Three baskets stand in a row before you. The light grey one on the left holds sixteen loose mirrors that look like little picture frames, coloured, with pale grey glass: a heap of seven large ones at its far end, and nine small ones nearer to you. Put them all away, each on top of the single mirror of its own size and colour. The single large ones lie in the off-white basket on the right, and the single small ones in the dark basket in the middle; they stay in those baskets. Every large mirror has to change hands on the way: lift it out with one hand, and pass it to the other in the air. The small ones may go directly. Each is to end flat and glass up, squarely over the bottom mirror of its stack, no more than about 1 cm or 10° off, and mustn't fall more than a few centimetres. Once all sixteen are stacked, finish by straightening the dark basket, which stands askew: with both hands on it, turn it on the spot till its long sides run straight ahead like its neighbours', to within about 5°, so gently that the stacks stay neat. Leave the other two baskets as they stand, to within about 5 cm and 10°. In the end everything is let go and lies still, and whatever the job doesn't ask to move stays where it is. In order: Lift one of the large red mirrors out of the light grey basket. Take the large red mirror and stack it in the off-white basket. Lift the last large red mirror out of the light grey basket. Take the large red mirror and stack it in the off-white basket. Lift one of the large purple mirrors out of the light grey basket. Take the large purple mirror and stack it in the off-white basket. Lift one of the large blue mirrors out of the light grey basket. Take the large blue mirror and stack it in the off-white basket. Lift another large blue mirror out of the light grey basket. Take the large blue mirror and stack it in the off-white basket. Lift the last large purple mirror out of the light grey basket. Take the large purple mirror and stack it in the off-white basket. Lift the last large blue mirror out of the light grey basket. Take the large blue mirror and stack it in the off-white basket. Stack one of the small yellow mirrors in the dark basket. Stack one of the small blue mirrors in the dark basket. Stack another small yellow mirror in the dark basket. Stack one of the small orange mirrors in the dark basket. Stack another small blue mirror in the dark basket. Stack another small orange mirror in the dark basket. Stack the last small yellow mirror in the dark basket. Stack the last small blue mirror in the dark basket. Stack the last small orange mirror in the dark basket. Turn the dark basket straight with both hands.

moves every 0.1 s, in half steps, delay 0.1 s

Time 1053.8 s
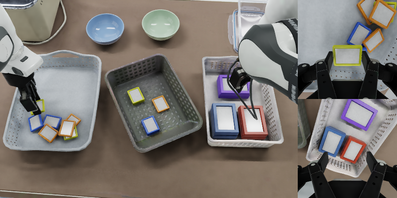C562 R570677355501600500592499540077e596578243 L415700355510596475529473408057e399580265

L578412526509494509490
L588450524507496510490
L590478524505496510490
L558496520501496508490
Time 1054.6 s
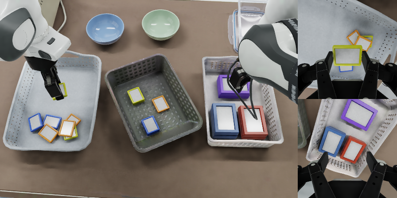C562 R570677355501600500592499540077e596578243 L438686357507598484532483407057e401579259

L573514537502494504490
L577514541504494504490
L589512542504494504490
L573512537502494504490
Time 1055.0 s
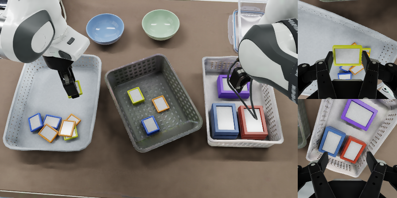C562 R570677355501600500592499540077e596578243 L449686359506599487534486407057e403580262

L577514539502494504490
L579514540504494504490
L591514544506494504490
L571514539504496506490
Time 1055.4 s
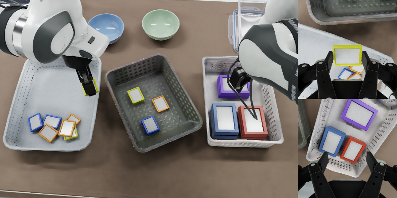C562 R570677355501600500592499540077e596578243 L460686361506599490535489407057e406580265

L575518539504496506490
L575520543505494508490
L586522548507494508490
L567520543505496508490
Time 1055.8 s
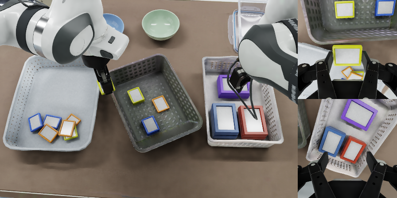C562 R570677355501600500592499540077e596578243 L472686363506600492537491407057e409581270

L567536543507496508490
L567552543507496508490
L573564545509496507490
L565578539507496508490
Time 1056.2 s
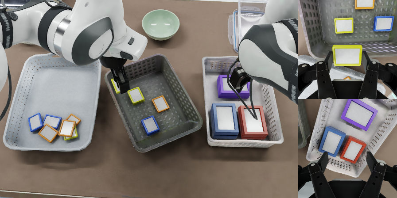C562 R570677355501600500592499540077e596578243 L481690365504600496538494408057e413583275

L551584536507496508490
L532580534505496508490
L522572532504496506490
L516558531504496506490
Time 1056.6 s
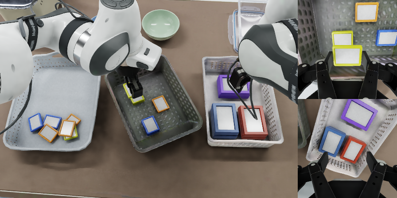C562 R570677355501600500592499540077e596578243 L487700366503600498539497408057e417585280

L512548529504496506490
L508542526504498506490
L508540524504498504490
L506538522
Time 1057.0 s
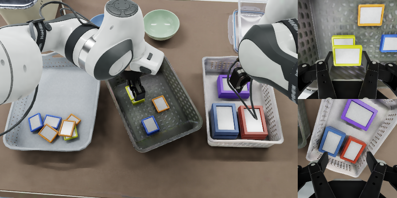C562 R570677355501600500592499540077e596578243 L488704367503600499539498408057e418587283

L503540520
L501542518
L501540518
L501534518
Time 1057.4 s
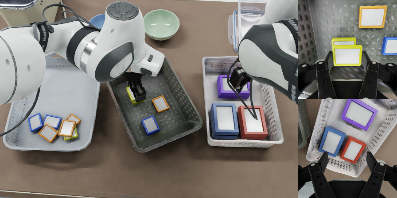C562 R570677355501600500592499540077e596578243 L489706367503600499539498408057e419587284

L501528518
L501524516
L501522516502498506490
L503520514
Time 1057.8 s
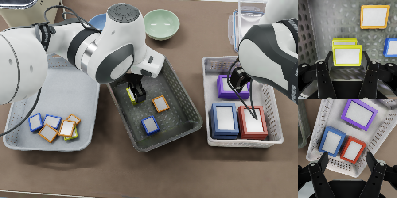C562 R570677355501600500592499540077e596578243 L488708368502600500540499408057e420588285

L505516512
L505508512
L505500510
L500496506
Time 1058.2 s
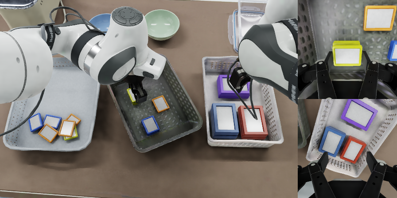C562 R570677355501600500592499540077e596578243 L489711369501600500540500408057e421589287

L498494502
L496496498
L494498496
L494498496
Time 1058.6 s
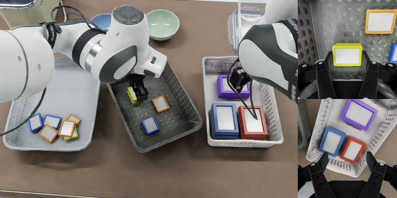C562 R570677355501600500592499540077e596578243 L489710370501600500540500408057e421589288

L494498496
L494498496
L496498494
L496498494
L498498496
L498496496
L498496498
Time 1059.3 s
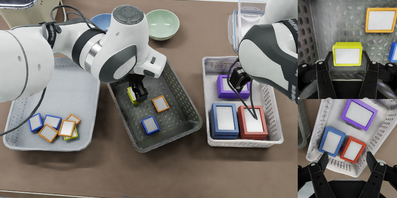C562 R570677355501600500592499540077e596578243 L489710370500600500540500408057e421589288

L498496498
L500504500
L500512502
L500512502
L500512502
L502512500500500498514
L502512500500500498513
L502510500500500498513
L504508502500500498507
